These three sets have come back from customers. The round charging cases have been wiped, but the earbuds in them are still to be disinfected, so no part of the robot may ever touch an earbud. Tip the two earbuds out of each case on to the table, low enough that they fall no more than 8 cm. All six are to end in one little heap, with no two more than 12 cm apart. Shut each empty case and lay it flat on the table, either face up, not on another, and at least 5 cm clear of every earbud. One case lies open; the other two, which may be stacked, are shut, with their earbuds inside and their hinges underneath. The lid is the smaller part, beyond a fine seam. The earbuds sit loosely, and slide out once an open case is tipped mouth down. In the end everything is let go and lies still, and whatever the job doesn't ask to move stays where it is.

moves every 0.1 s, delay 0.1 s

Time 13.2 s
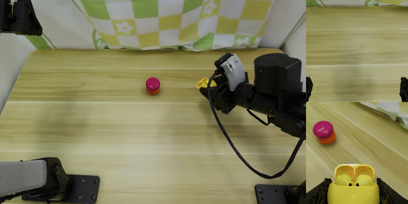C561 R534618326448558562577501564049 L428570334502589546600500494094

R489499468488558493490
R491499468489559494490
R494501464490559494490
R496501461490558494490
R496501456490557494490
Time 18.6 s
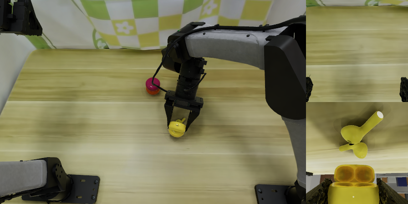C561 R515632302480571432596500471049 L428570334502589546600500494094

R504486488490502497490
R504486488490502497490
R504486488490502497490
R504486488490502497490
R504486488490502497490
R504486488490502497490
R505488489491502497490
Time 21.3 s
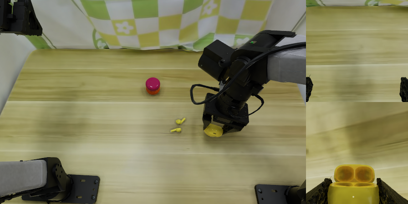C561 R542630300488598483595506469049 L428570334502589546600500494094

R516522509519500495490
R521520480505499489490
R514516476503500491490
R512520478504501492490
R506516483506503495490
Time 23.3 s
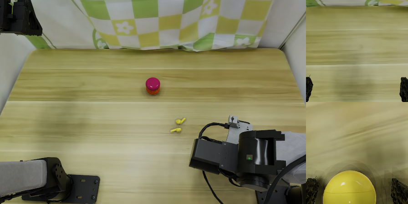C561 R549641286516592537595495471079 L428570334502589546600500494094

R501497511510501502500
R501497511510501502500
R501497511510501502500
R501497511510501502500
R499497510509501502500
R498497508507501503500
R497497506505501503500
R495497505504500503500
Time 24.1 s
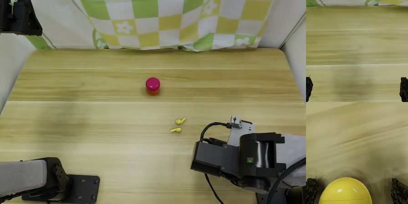C561 R551641288518589542595495470079 L428570334502589546600500494094

R495497505503500503500
R495497504503500503500
R494496504503500503500
R494497504503500503500
R494497504503500503500
R494497504503500503500
R495497504503500503500
R494497504503500503500
R495497504502500503500
R495497504502499503500
R495497504502499503500
R494489502502499503500
R494481501502499503500
R491463500502498503500
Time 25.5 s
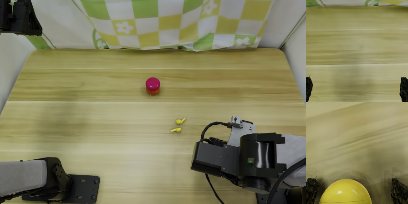C561 R551641288517589543595497469079 L428570334502589546600500494094

R489447499502497502500
R474447519501483504500
R466455538501470504500
R458468555503458502500
R443474561505449505500
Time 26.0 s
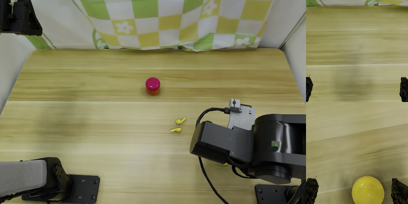C561 R544626294507589545598501482079 L428570334502589546600500494094

R428474563509443508500
R419474566513440510500
R415472569519440511500
R413468571523441513500
R418477565524449513500
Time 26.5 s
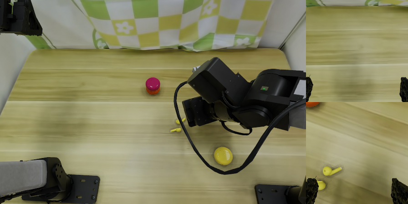C561 R528624317480587545593502537079 L428570334502589546600500494094

R424486558524457514500
R440493541519469513500
R453494529515479512500
R463483522512487512500
R470478518510491512500
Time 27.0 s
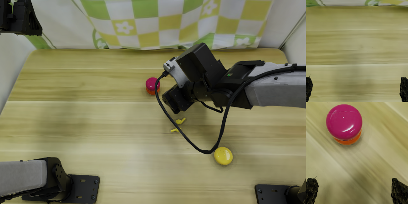C561 R513629331460580544573498568079 L428570334502589546600500494094

R475478515508493511500
R478479514507494510500
R479481513507494510500
R480481512506495509500
R480482512506495509500
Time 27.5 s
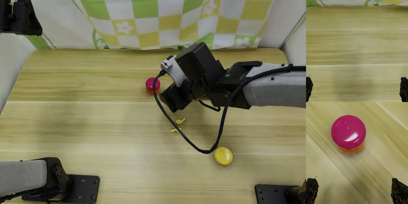C561 R511629332457578545571498570079 L428570334502589546600500494094

R481483512505495509500
R481483512505495509500
R481483512505495509500
R481482512506495509500
R482482512506495508500
R483483512506496508500
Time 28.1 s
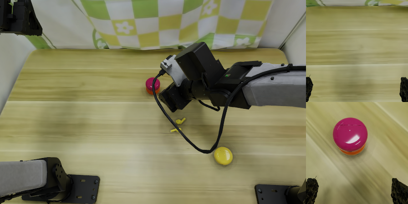C561 R510628332456578545570499571079 L428570334502589546600500494094

R484484511505497507500
R485484511505497507500
R485484511505497507500
R485484510505497507500
R485485510505497507500
R485484510505497507500
R486485510504497507500
R486485510504497507500
R486485510504497507500
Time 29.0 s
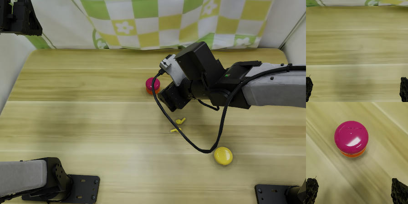C561 R509628332455577545570499572079 L428570334502589546600500494094

R486485510505497507500
R486485510505497506500
R486485510505497506500
R486485510505498506500
R486485510505498506500
R500500500500500500500
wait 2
R498499501
R498498502
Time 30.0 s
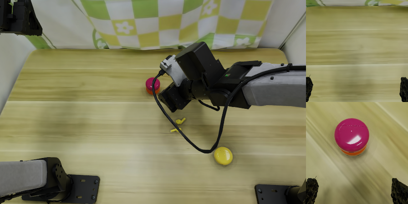C561 R510628332455578544569499572079 L428570334502589546600500494094

R498498502
R489496508502499504500
R480496514504498506500
R470499522505497507500
R460498531507497510500
R459499533508498510500
R461501530507497510500
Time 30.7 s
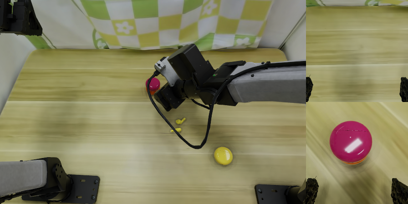C561 R505634336456578544569499572079 L428570334502589546600500494094

R468499524506498509500
R473495520506498508500
R478489514505498508500
R482485512505498508500
R484485511505498507500
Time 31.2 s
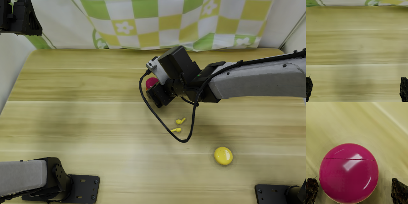C561 R500639341454577545569499572079 L428570334502589546600500494094

R485486510505498507500
R485486509504498507500
R485487509504498507500
R485487509504498507500
R485487509504498506500
R486487508504498506500
R486487508504498506500
R486488508504498506500
R487488508504498506500
R487488508504498506500
R487488509504498506500
R486488508504498506500
R486488508504498506500
R486488508504498506500
R487488509504498506500
R487488509504498506500
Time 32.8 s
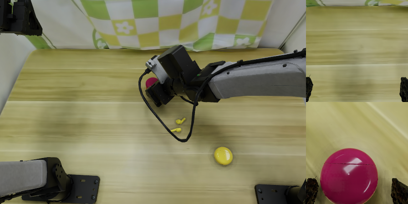C561 R499638342454576546569499572079 L428570334502589546600500494094

R488490507503498506500
R489492505503498505500
R489492505502498505500
R490493504502498504500
R491493505502498504500
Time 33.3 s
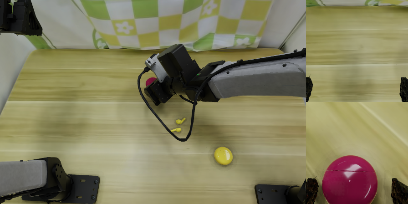C561 R498637342452574547569499572079 L428570334502589546600500494094

R490493504502498504500
R491493504502498504500
R490493504502498504500
R491493504502498504500
R491493504502498504500
R491493504502498504500
R491493504502498504500
R490493504502498504500
R491494504502498503500
R494495503502499503500
R496497502
R497498502
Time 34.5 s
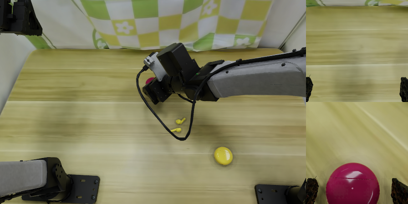C561 R497636343450572547569500573079 L428570334502589546600500494094

R498499501
R498499501
R498500500
hold
R498500500500499500460 L511502497500500496495
R499500500500499500460 L521505495500499491495
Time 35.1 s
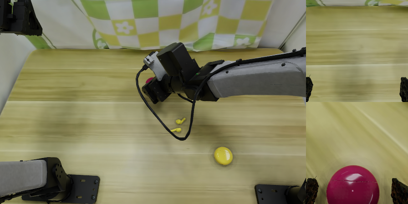C561 R496635343449572548568500573070 L428570334502589546600500495093

R498499500500499500460 L545510489499499482485
R498499500500499500460 L566511484499498473487
R498499500500499500460 L579509482500497467481
R499499501500499500460 L582507483500495464487
R499491500 L583507485499494462481
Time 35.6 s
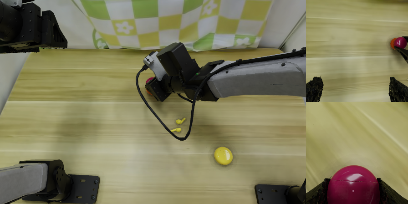C561 R496635343449572548568500573049 L447577328522589541598478495069

R499482500 L583506488498493461487
R501464497499497500490 L584504489498493460480
R504447495499495500490 L584501491498493460487
R516442483497482502490 L585498492497494459481
R527441473496470505490 L585494494497494459487
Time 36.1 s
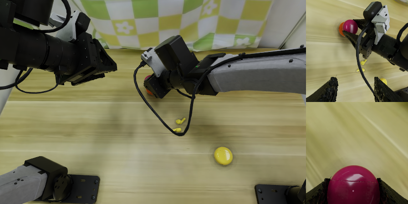C561 R495629343448573544566501576049 L477587319553577536582442502038

R536455463495460508490 L585492494496494458480
R537472453495454509490 L585489494496495457487
R535486442496450512490 L581487497497494459486
R534490435496448516490 L578486502498494460492
R533484434499449523490 L561491511501494470500
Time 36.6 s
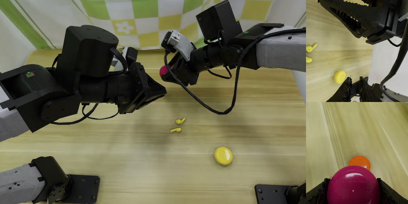C561 R509615337428567515528509595049 L508597310579554528553416512009

R533477434501451529490 L545496517503494478500
R530479434502456534490 L529489519506494483500
R527484434502460536490 L521488515507496487500
R514494446498472528490 L513487509506497490500
R503500459495483519490 L508488505505498492500
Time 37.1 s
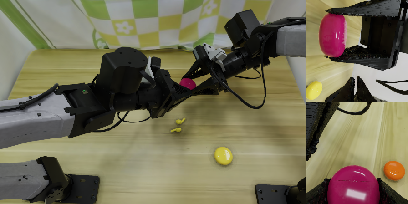C561 R521613322413544476475502597049 L522601313586541531538409516006

R498492472496492513490 L505490503504499494500
R499491479494496508490 L504493502503499496500
R500494480492497505490 L504494501503499497500
R500494482491498504490 L504495501502499497500
R500494482491498503490 L504495501502499497500
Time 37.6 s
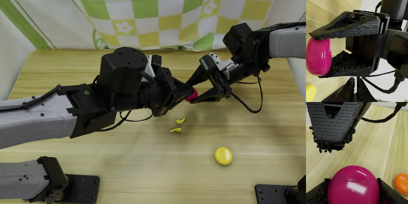C561 R521613318412535470465494594049 L523600314587538533535407515006

R501495482490498502490 L503495501502500497500
R501495482490499502490 L503495501503500497500
R501495482489499502490 L504495501503500497500
R501495483489499502490 L504495501503500497500
R501495483489499502490 L503496501503500497500
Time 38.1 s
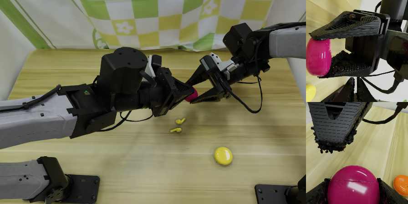C561 R521613318411535469465493593049 L523600314587537533534407515006

R501496483489499501490 L503496501503500498500
R501496483489499501490 L503496501502500498500
R501495483489499501490 L503496501502500498500
R501496483489499501490 L503497501502500498500
R501495483489499501490 L503497501502500498500
R501496483489499501490 L503497501502500498500
R501496483489499501490 L503497501502500498500
R501496483489499501490 L503496501502500498500
R501496483489499501490 L503496501502500498500
R501496483489499501490 L502497500
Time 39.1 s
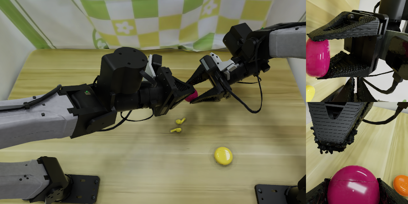C561 R521613318411535469465493593049 L523599314587537533534407515006

R501496484490499501490 L502497500
R501497486491499501490 L502498500
R502498491494500500490 L502498500
R501498494496500500490 L502498500
R502499494497500500490 L502499500
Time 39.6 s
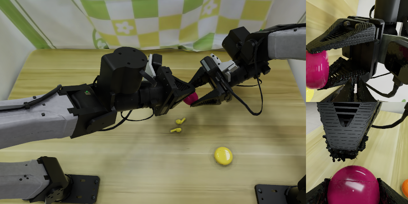C561 R521612315411531466464499593049 L523599315587536533533407514006

R501499495497500500490 L502498500
R501499495497500500490 L501499500
R501499496 L501498500
R501499496 L501498500
R502499496 L501498499
R502499496 L501498500
R502499496 L501498500
R501499496 L501498500
R501499496 L501498500
R501499496 L501498500
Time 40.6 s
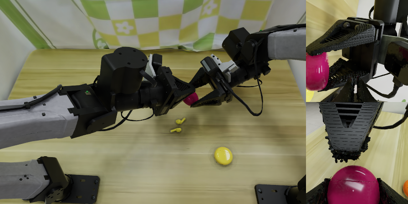C561 R521612315411531466464499593049 L523599315587536533533407514006

R501499496 L501499499
R501499496 L501499499
R501499497
R501499497
R501499497
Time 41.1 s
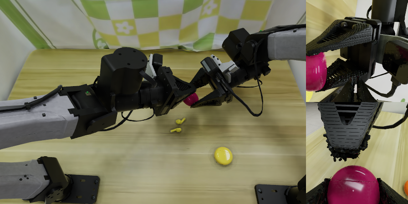C561 R521612314411530466464500593049 L524599314587535533532406514006

R501499498
R501499498 L498510501501499500500
R501499498 L496520502
R501499498 L493525501
R501499498 L492523500
R501499498 L493514501
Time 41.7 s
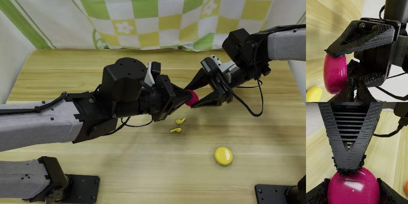C561 R521612314411531466464500593049 L522605314587536534533407514006

R500498499 L492518499
R500497499 L488521498
R500497499 L484525496498499503500
R500497500 L481528495497499505500
R500496500 L479532495496499506500
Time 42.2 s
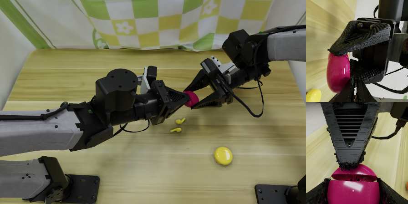C561 R522613314412532465464501593049 L521606312589528536526404510005

R499494500 L479534495495499507500
R499493500 L481535495495500508500
R498491500499500503490 L484532496495500508500
R497490499499500504490 L488526497496501507500
R498493500 L493515499497501505500
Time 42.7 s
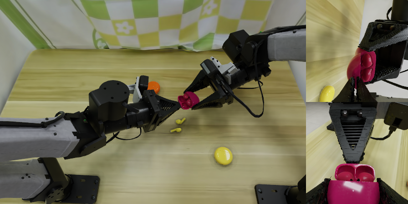C561 R522613314412532465464502593049 L515614311588531536529405512005

R499495501 L496510500498501503500
R499496501 L488503496499501503500
R499496501 L480498493499501503500
R499497501 L472490490
R499497501 L469484488499502502500
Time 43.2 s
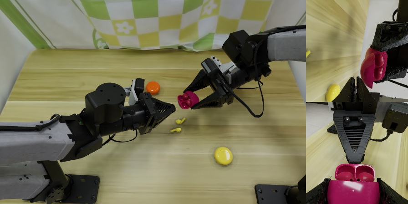C561 R522612313411530465464502593049 L512614310587532538529405512005

R500502503504498495490 L473497493502507507500
R501507504507497490490 L476514499504512513500
R504518509515492478490 L474530510513521521500
R507530513521489467490 L471528516523529524500
R510540516524485459490 L471518520532538522500
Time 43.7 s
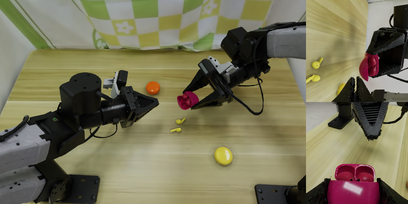C561 R521613314416540464460499592049 L500614315585537537539408502005

R515548515523483454490 L473509518537546518500
R518545513518486459490 L474508515539550514500
R521537512514489465490 L471511512539552512500
R520525510510494476490 L474509506533547507500
R516515510507496484490 L477506503528541504500
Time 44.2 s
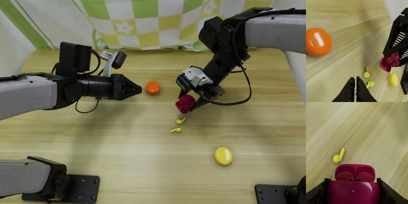C561 R522625317446576464444499583049 L488620329585549519552430451005

R512510509505498490490 L484501495519531500500
R508507508504498492490 L492496487510522497500
R506506508504499494490 L498492481502513495500
R506506508503499494490 L500490484497508494500
R505506508503499494490 L500489489495504494500
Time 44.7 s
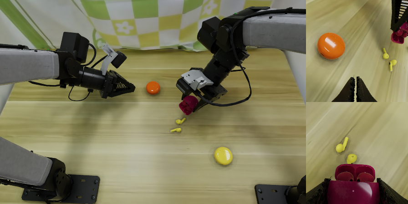C561 R524626317452580465442501581049 L483624331585552507537449423005

R505506508503499495490 L500489491494503494500
R505505508503499495490 L500489493493502494500
R505505508503499495490 L500489493493502494500
R505505508503499495490 L500488494493501494500
R505505508504499495490 L500489494493501494500
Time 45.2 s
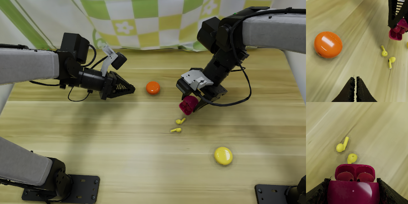C561 R525626317452580464442501581049 L483624330585552505536450421005

R505505508504499495490 L500489494493501494500
R505505508503500495490 L500489494493501494500
R505505508503500495490 L500489494493501494500
R504505508503500495490 L500489494493501494500
R504505508503499495490 L500489494493501494500
R505505508503499495490 L500491494493501495500
R505505508503500495490 L501494493494501496500
R505505508503500495490 L501498493494501498500
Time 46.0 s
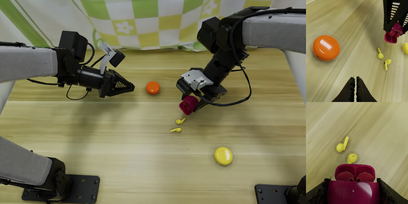C561 R525626317452580464442501581049 L483622330587549504533448422005

R504505508503500495490 L500499493495500499500
R504505508503500495490 L500499494496500499500
R505505508503500495490 L500499495496500499500
R505505508503500495490 L500499495496500499500
R505505508503500495490 L500499495496500499500
R504505508503500495490 L500500495496500499500
R505505508503500495490 L500500495496500499500
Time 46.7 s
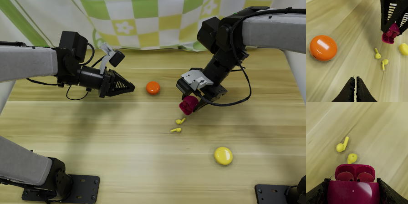C561 R525626317453581465442501581049 L483621330588548503533446422005

R504505507503500496490 L500500495496500500500
R503504507503500496490 L500500495496500500500
R503504506502500496490 L500500495496500500500
R503504506502500496490 L500500495496500500500
R503504506502500497490 L500500495497500500500
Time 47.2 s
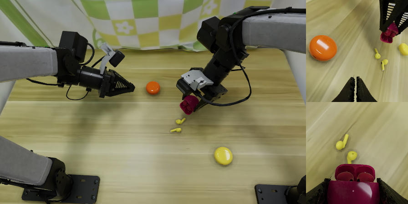C561 R525627318454581465441501581049 L483621330588548503532446423005

R503503506502500497490 L500500496
R503503506502500497490 L500499497
R503503506502500497490 L500499498
R503504506502500497490 L500499498
R503503506502500497490 L500499498
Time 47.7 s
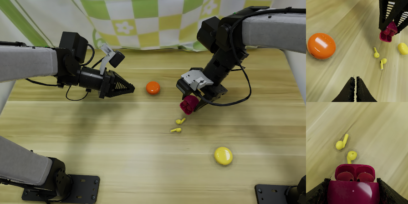C561 R525627318454582465441501581049 L483621329587548502533445423005

R502503505502500497490
R502503505502500497490
R502502504502500498490
R502502504
R501502504
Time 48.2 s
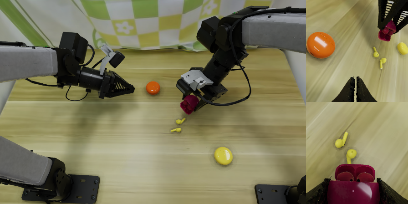C561 R525627318454582466441501581049 L483621329587549502533444424005

R508507508506502489490
R514512513511504480490
R513510512517504473490
R510505511522503470490
R506499512526503469490
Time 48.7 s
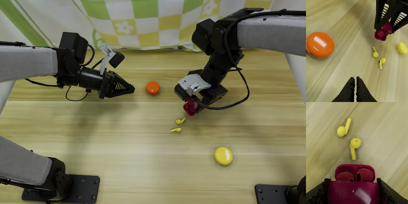C561 R528631318470591471441507581049 L483621329588548502532444424005

R505492516529504470490
R505486519531505470490
R507483519532505471490
R509483516531505470490
R511485513530505468490
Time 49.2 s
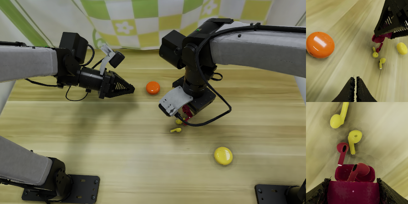C561 R526631317505600497440505580049 L483621329588548502532444424005

R511487513529505467490
R511491512529505466490
R509493511528503468490
R506493510527502470490
R505492511523501477490
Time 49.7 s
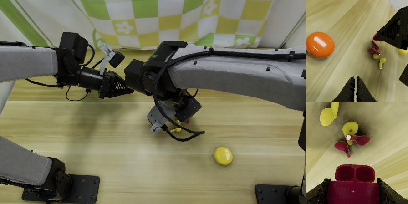C561 R523630316538589524441504580049 L483621329588548502532444424005

R505492511519500482490
R508490511515500488490
R508488512512500491490
R507489511509500494490
R505491510508500495490
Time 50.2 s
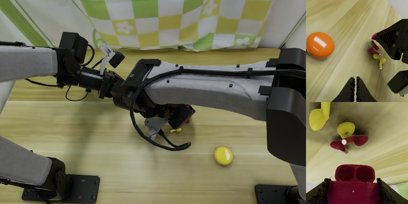C561 R523630317550579535441502581049 L483621329588548502532444424005

R505493509507500495490
R505494509507499495490
R505494509507499495490
R505494509507499495490
R505495508506499495490
R505495508506499495490
R505495508506499495490
R505495508506499495490
R505495508506499495490
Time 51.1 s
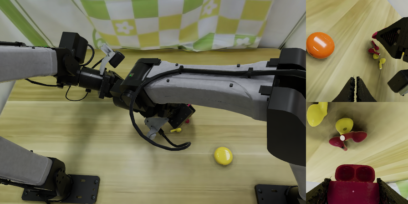C561 R523629317551578536442501581049 L483621329588548502532444424005

R504495507506499496490
R502495506505499497490
R501496504503500498490
R500497503
R500498502
